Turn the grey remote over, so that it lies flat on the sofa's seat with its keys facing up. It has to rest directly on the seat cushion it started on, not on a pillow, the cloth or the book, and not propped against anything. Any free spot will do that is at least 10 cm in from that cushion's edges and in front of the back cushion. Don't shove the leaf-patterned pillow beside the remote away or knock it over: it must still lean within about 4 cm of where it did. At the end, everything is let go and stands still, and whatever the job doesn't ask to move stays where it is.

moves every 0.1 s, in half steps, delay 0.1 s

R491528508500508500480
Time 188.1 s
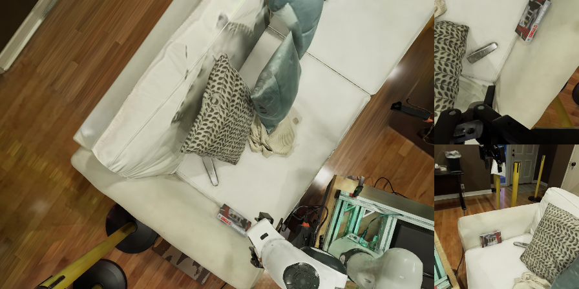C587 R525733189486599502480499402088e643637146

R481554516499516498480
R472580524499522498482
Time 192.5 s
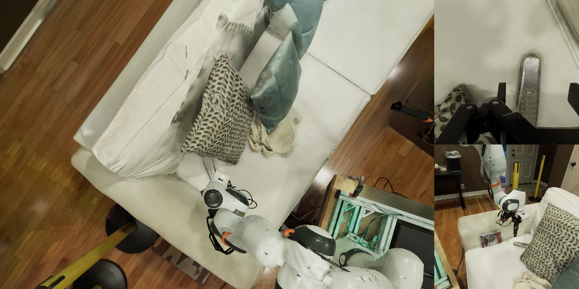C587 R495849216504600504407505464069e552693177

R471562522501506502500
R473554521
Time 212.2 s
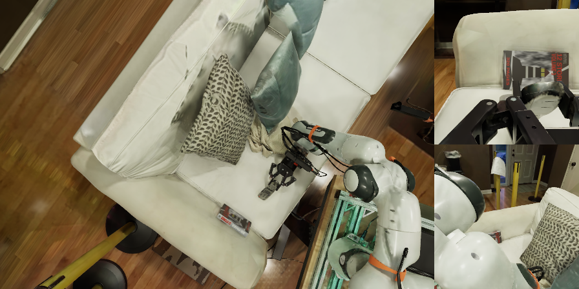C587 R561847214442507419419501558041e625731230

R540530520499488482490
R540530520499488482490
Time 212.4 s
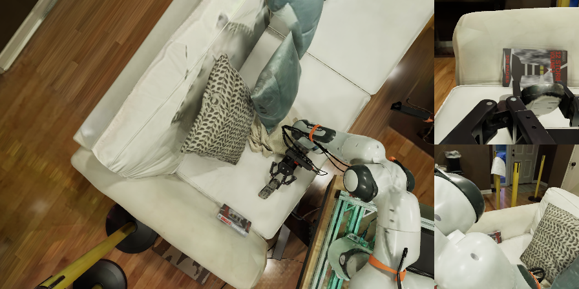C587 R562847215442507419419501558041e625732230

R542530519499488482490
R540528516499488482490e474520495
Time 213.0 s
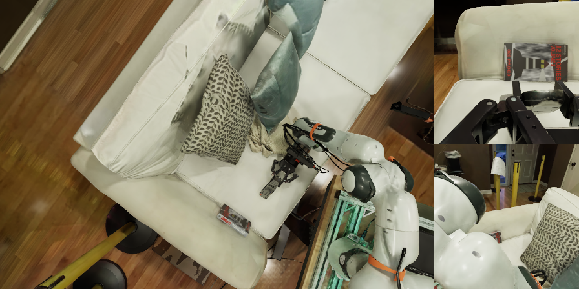C587 R564849217443509419418502558041e624733229

R526520505497490488490
R522518505497492488490
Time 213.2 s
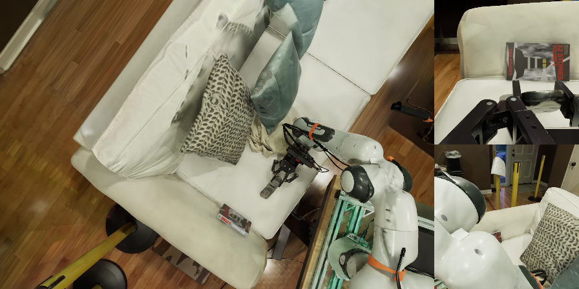C587 R565849217444509418418503557041e623733229

R516514504498494489490
R512508500498496492490
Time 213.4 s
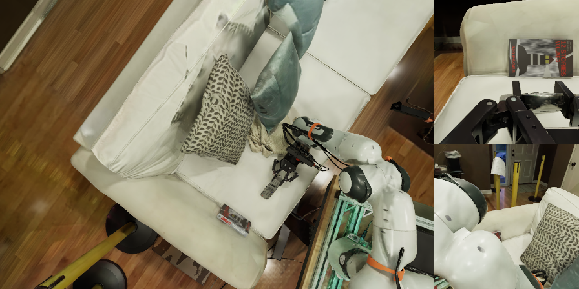C587 R566850218445510417417505556041e622734229

R508504498
R503500498
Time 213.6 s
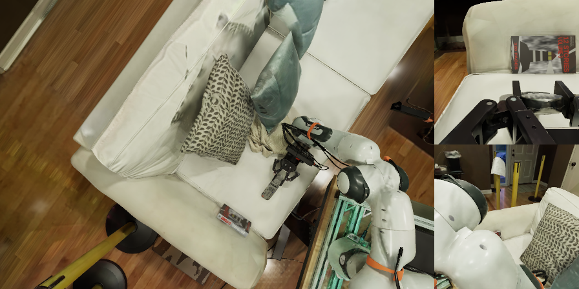C587 R567851218446511416417507555041e621734229

hold
hold
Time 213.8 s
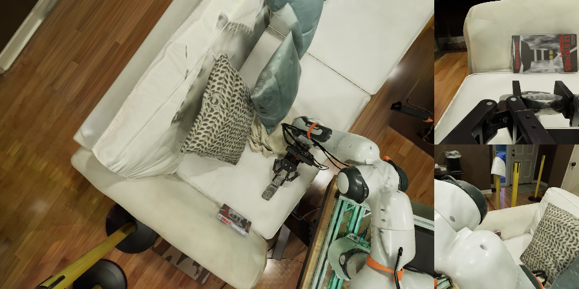C587 R568852218447511416416509554041e621735229

hold
R498496501
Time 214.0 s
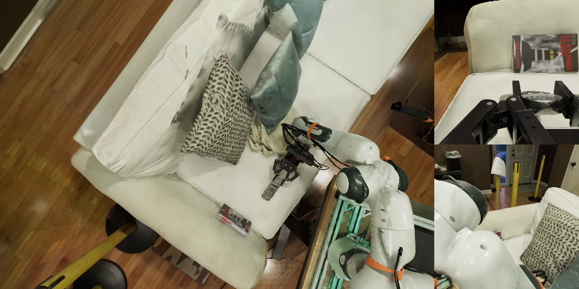C587 R568852218447511416416509554041e621735229

R497496499
R497496499
R497496502
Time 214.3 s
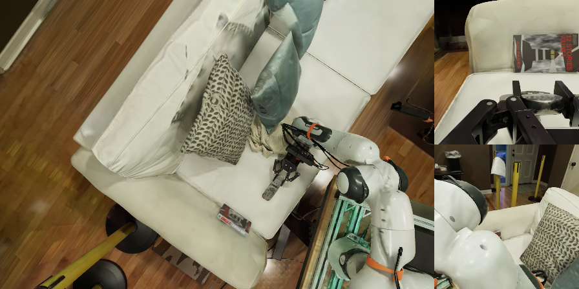C587 R568852218447511416416509554041e621735229

R497496502
R497496502
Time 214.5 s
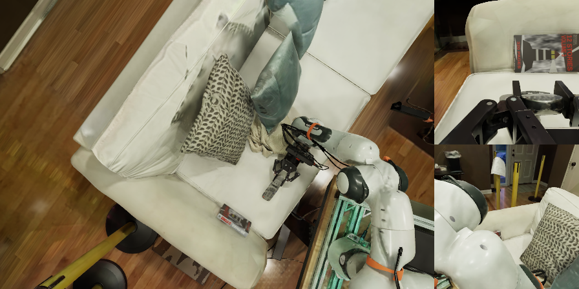C587 R568852218448511416416508553041e621735229

R497496502
R497496502
R504506511504502500490
R510516520508500498490
R514526524509500495490
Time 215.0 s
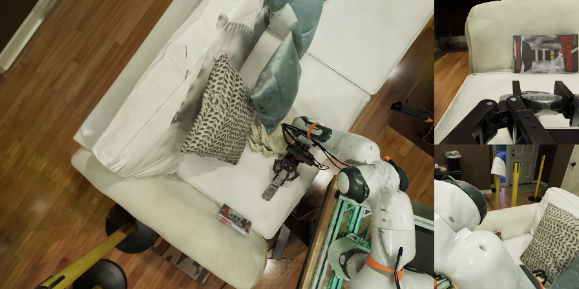C587 R568851218447511416416508554041e621735229

R517534529512500493490
R513534522510500494527
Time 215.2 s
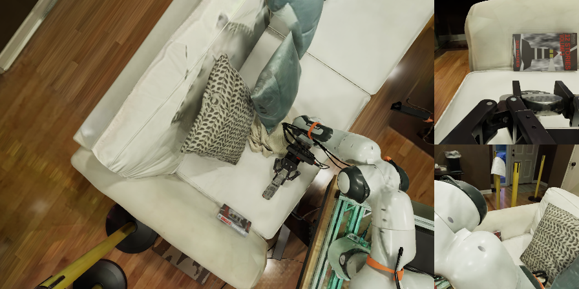C587 R569852219447513416416508554041e622735229

R511532514509500495527
R508530509506500494527
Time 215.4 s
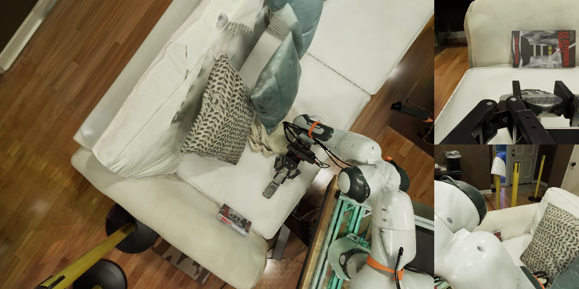C587 R569852221447514416416507554041e622735229

R505522504504500495521
R503518501502500496512
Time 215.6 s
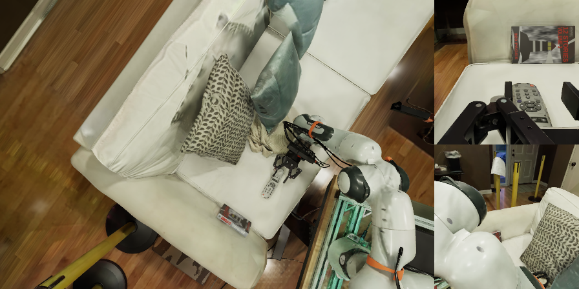C587 R570854222447516417416507554056e622735229

R503516501
R503514501
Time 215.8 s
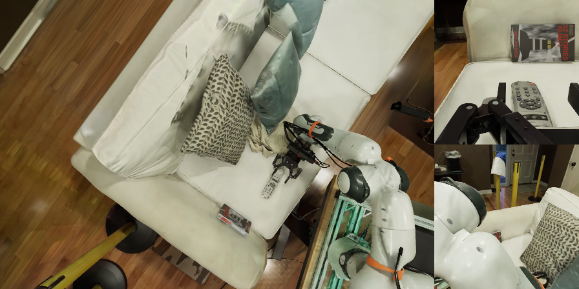C587 R570854222447516417416507554069e622735229

R502510499
R500506500
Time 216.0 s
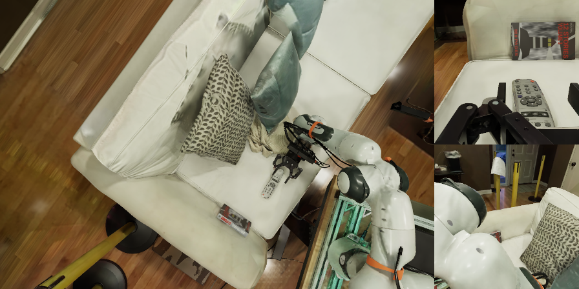C587 R570855222447517417417507555069e622736228

hold
hold
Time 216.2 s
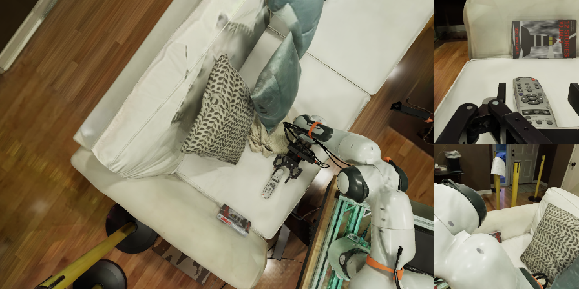C587 R570856222447517417416508554069e622736228

hold
hold
